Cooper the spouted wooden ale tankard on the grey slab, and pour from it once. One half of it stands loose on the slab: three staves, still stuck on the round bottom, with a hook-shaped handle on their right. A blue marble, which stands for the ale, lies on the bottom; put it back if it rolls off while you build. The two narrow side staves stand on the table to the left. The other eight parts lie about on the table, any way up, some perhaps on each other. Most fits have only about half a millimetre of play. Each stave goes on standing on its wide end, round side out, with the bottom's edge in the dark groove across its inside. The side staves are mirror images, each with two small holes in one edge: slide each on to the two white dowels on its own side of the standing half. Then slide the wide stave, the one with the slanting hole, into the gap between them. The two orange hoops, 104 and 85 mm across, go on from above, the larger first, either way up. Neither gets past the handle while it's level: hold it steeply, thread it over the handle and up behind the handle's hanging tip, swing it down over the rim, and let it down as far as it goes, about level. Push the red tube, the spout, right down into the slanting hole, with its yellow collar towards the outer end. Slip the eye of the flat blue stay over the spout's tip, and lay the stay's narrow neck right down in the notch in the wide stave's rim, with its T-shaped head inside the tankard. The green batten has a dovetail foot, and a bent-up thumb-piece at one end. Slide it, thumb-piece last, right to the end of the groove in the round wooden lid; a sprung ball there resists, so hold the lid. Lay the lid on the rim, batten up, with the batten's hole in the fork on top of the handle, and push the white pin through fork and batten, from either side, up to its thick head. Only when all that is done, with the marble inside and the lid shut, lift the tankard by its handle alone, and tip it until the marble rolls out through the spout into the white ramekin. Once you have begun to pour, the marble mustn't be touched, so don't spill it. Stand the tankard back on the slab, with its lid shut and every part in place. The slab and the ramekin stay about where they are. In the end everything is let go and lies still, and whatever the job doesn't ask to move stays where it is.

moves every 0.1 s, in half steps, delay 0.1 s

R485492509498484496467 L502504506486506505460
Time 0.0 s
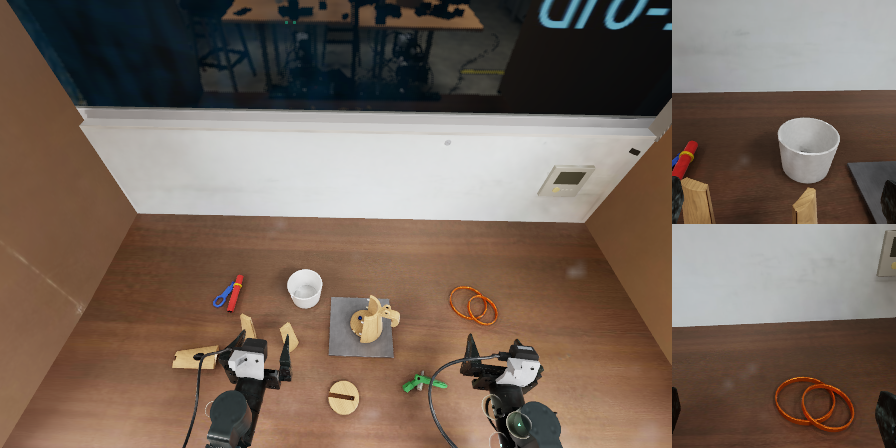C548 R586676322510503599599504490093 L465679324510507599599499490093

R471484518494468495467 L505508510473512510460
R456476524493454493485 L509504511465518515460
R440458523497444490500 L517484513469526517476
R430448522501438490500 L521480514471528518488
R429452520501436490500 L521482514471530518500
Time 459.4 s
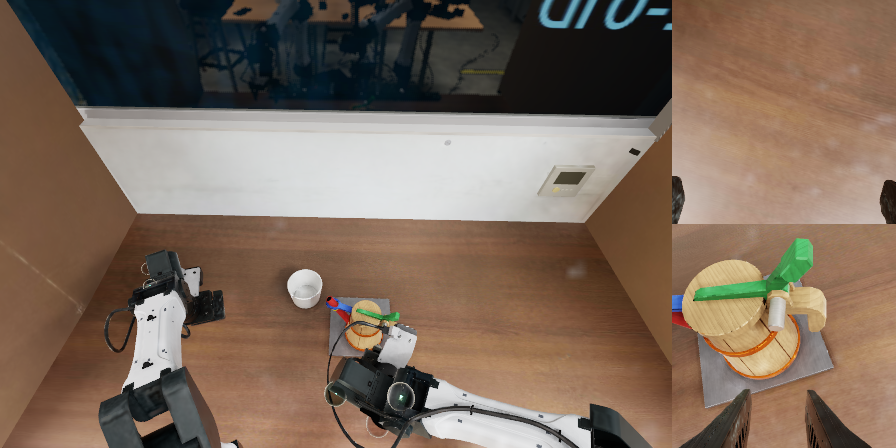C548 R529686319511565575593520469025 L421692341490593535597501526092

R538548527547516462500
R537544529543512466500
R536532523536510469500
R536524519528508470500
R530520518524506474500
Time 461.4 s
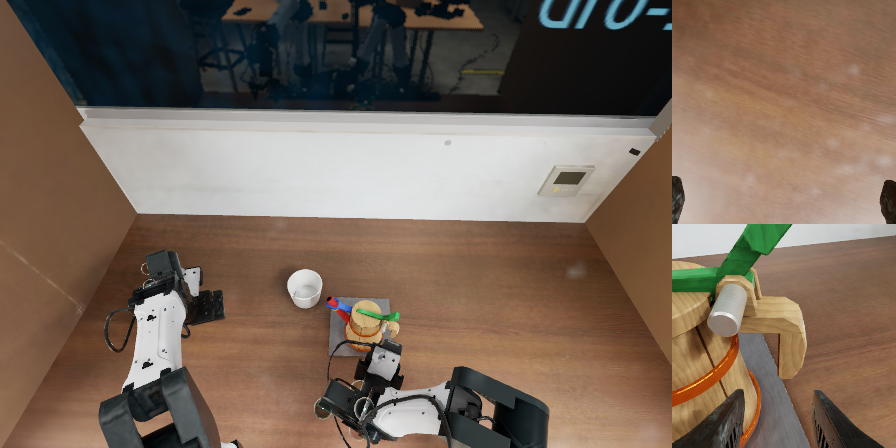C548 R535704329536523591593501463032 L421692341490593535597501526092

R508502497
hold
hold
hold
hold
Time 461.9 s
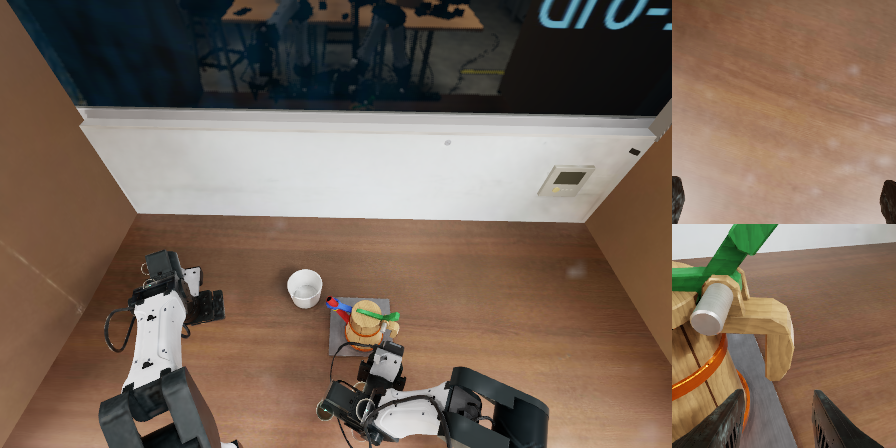C548 R536704329537521591593499463032 L421692341490593535597501526092

R503502508
R505504518
R512506521
R514506521495498490500
R511508517493496489500
R509508515491496489500
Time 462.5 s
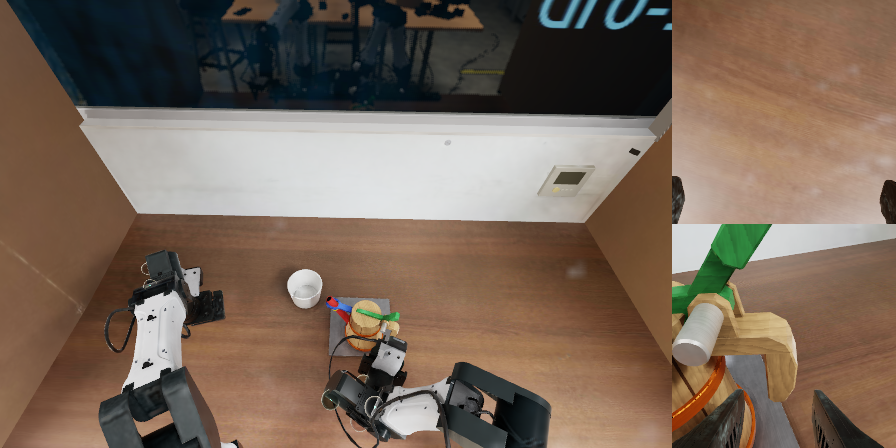C548 R537704333537519591592506461032 L421692341490593535597501526092

R505510514491496489500
R501512514491496493500
R501514514491494493500
R503518514492494495500
R503518512489494493500
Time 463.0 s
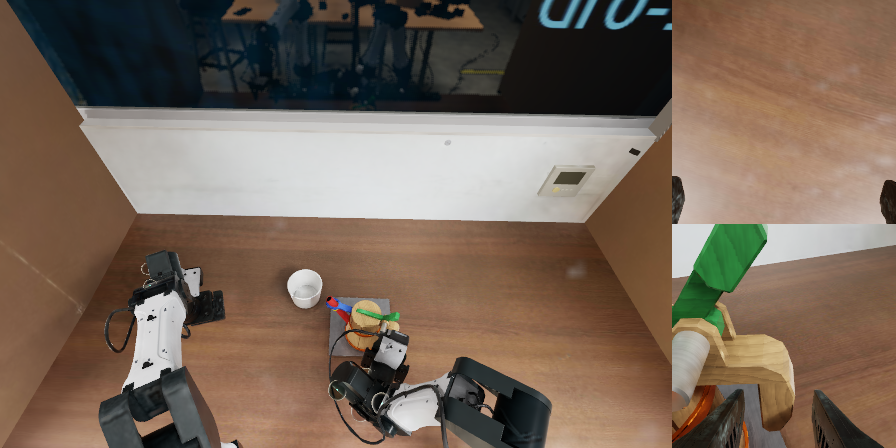C548 R539704336538518591592505460032 L421692341490593534597501526092

R501518512489494493500
R499516512492494497500
R497518514492494497500
R499518514492492495500
R499518514492492497500
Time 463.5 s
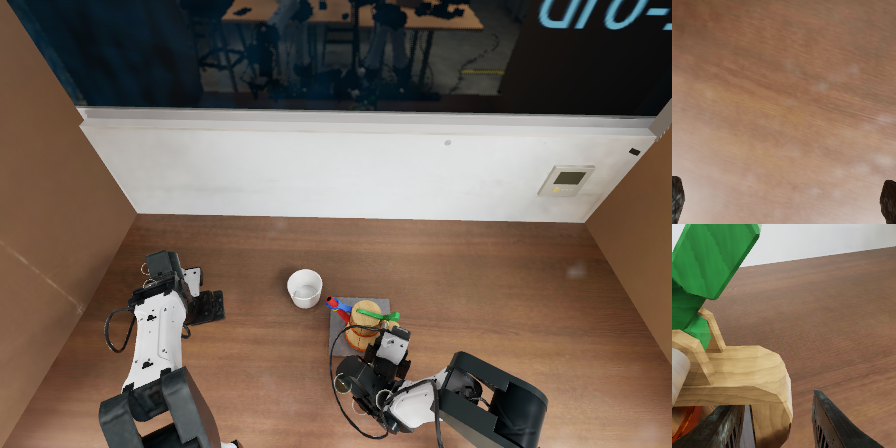C548 R541705339539518590592504460032 L421692341490593534597501526092

R497514508490494495500
R494514504492494495500
R490510503494494501500
R488508505496494502500
R490508503494494502500
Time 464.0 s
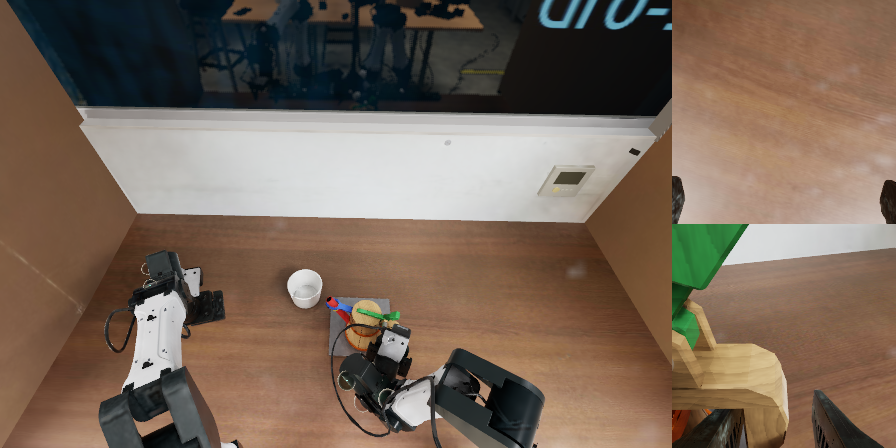C548 R542706340539519590592501460032 L421692341490593534597501526092

R490508503494494502500
R490506503496494502500
R492502503
R496500502
hold
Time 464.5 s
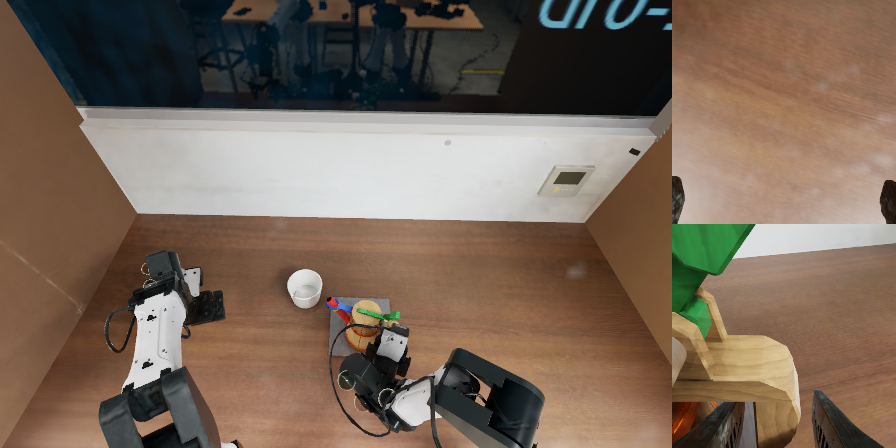C548 R541707341536521591593501463032 L421692341490593534597501526092

hold
hold
hold
R500500500500502500468
R502500500500502500468
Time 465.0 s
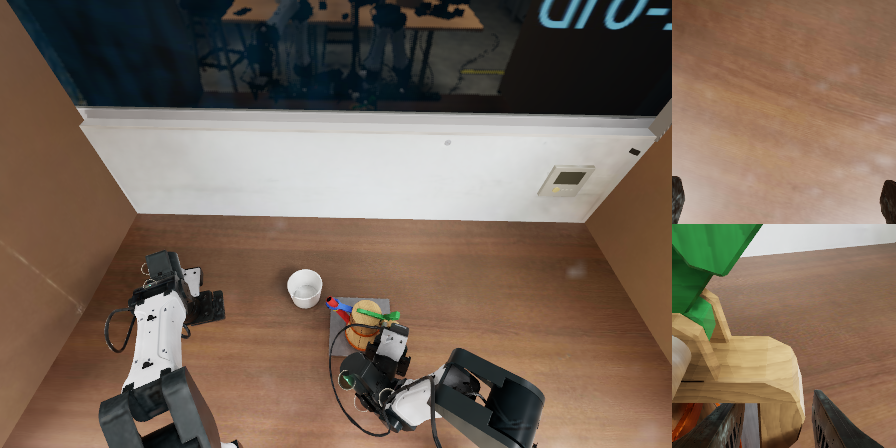C548 R540707341536521591593501463024 L421692341490593534597501526092

R500500500500500500485
R500500500500500498485
R500500500500500498485
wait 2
R500476502
R500452502500500496490
R494434523499492490490
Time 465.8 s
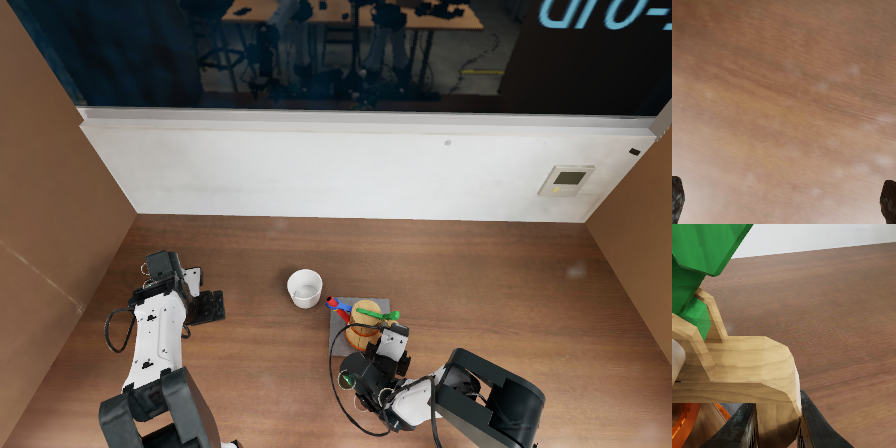C548 R541706341536522591593500463016 L421692341490593535597501526092

R486424545503486486490
R477422566504480478490
R474420572504476472490
R474436554502480476490
R467434561502478476490
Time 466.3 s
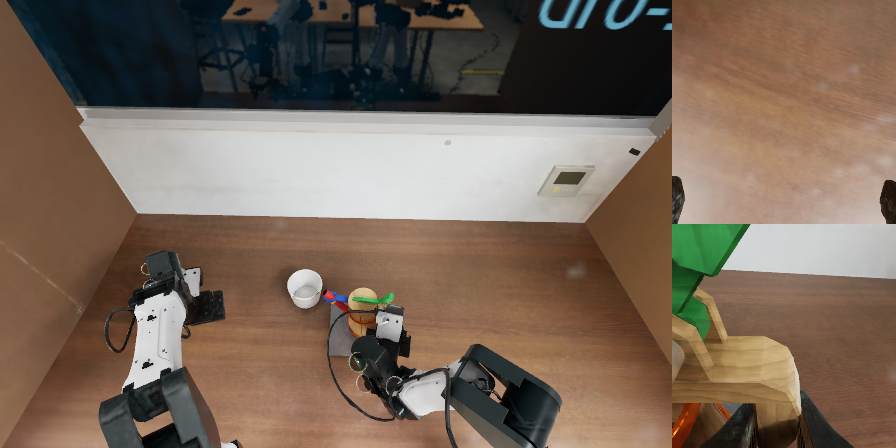C548 R540699349530520593595483473016 L421692341490593535597501526092

R460428572504474480490
R463432563507478489490
R461432567507476487490
R458432572507472483490
R461434563509476491490
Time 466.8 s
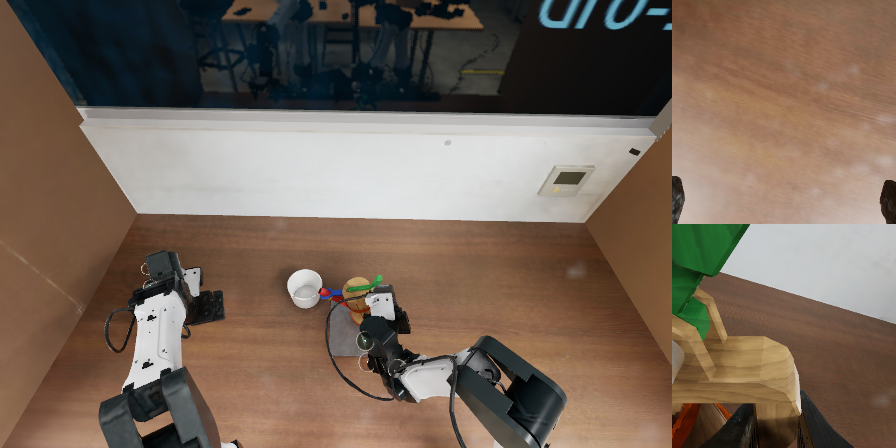C548 R537694359522519596592464487016 L421692341490593535597501526092

R458428568509474489490
R456428570509472487490
R459430562509476491490
R461430557509478491490
R462434551509478493490
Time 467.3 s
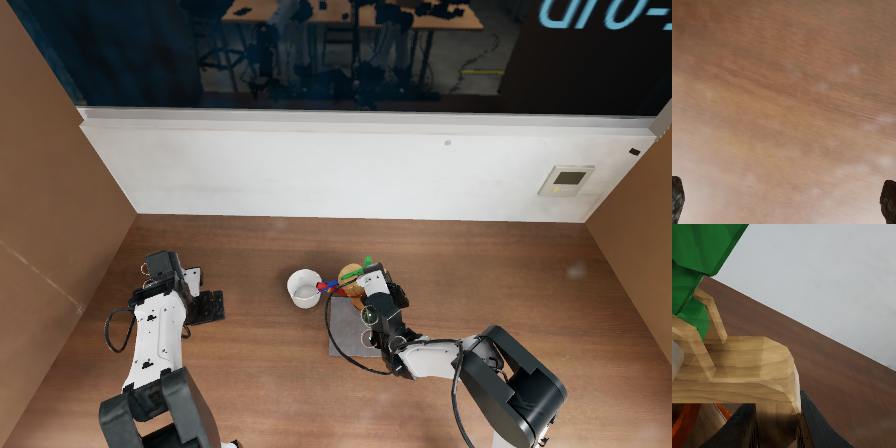C548 R534689371512519597586449500016 L421692341490593535597501526092

R464434551512480495490
R468432545512482499490
R471438535512486503490
R470438531512488503490
R470438529512488503490
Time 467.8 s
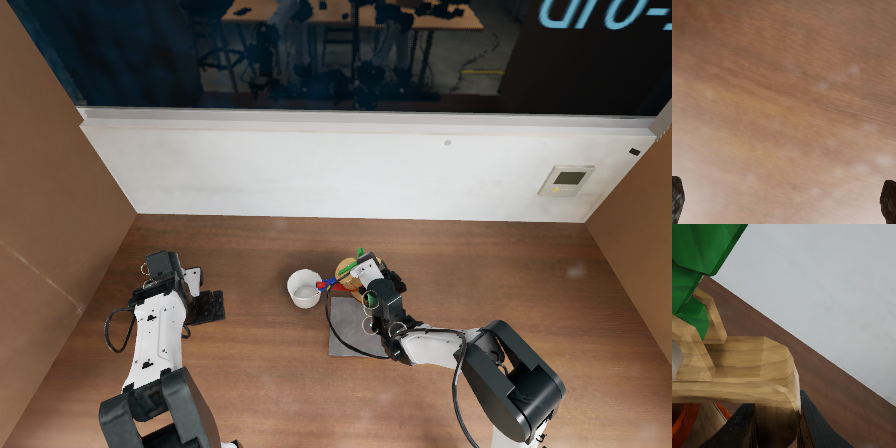C548 R532687377505521598580440509016 L421692341490593535597501526092

R472438530512490503490
R474436530514490503490
R476438526514492505490
R476440520514494501490
R473440514514496499490
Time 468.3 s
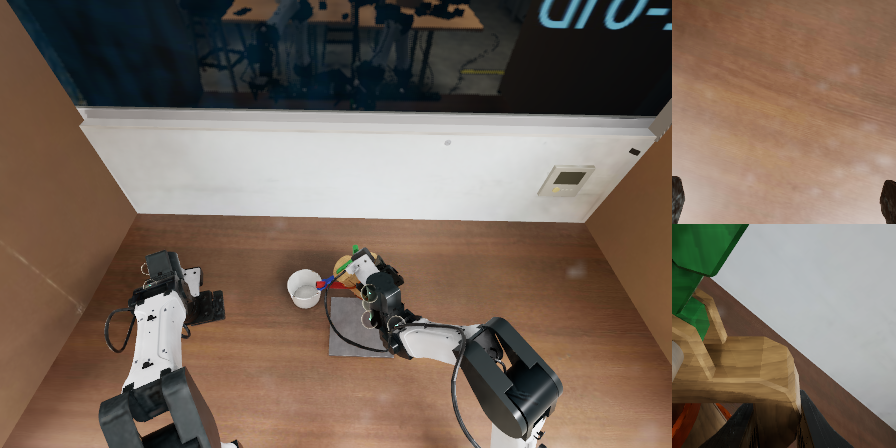C548 R530686379501521598575435513016 L421692341490593535597501526092

R475442514514496501490
R481444512514498505490
R485448511513500509490
R485450509513500511490
R485450509513500511490
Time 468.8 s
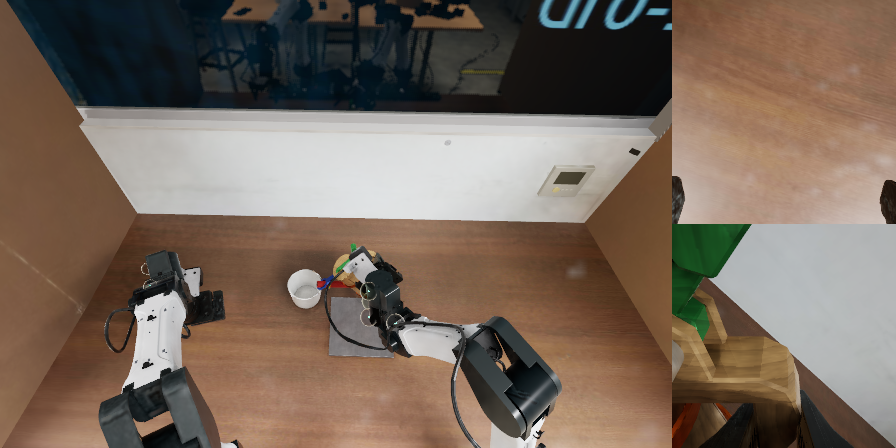C548 R529684380501520598572431513016 L421692341490593535597501526092

R485450509513500511490
R487454509513500511490
R488464505509500509490
R492478501507500507490
R496488498
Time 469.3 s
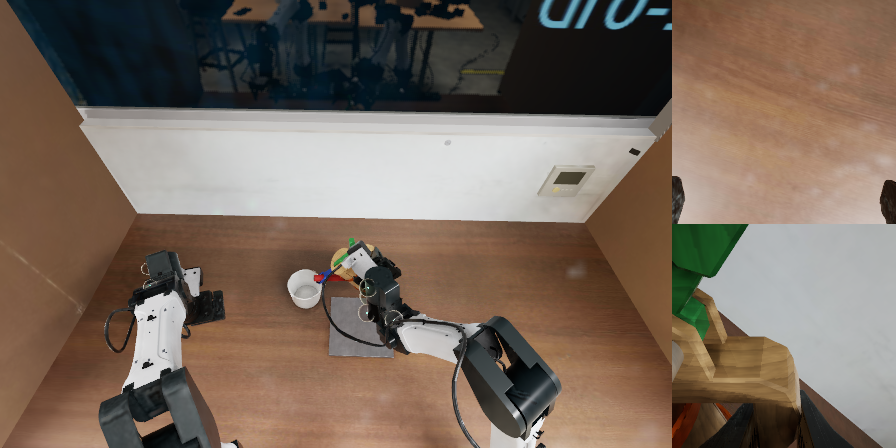C548 R527680382501516599573432510016 L421692341490593535597501526092

R500492500
R502496500
R502496500
hold
hold
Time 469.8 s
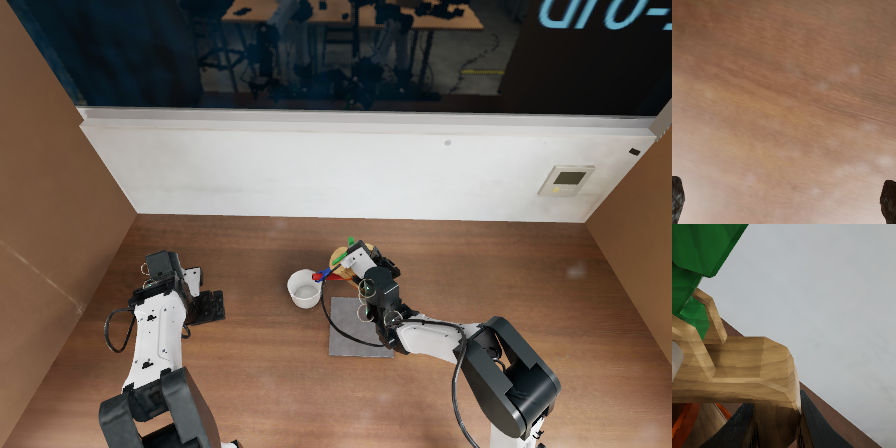C548 R527679382500515599574433510016 L421692341490593535597501526092

hold
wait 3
R494496499499500494490
R488494499501500488490
R482492498502500482490
R476490498502500478490
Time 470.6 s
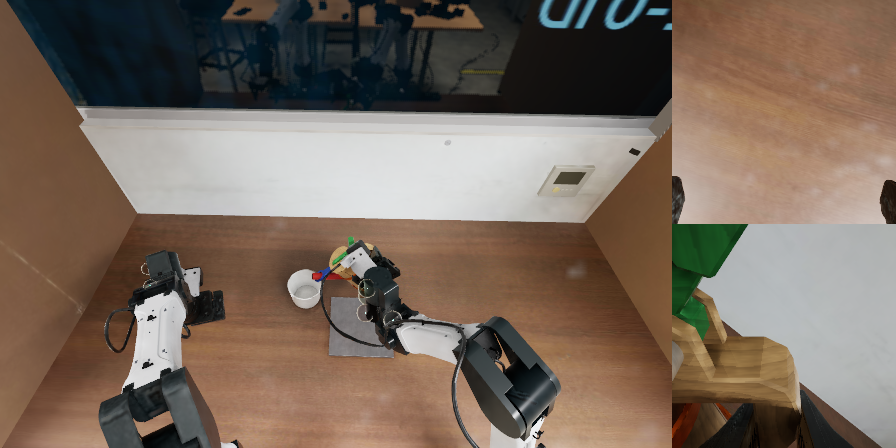C548 R526678382501514599574433509016 L421692341490593535597501526092

R474492500502500476490
R476496502502500474490
R478502502500502472490
R478504500497502470490
R478502500497502470490
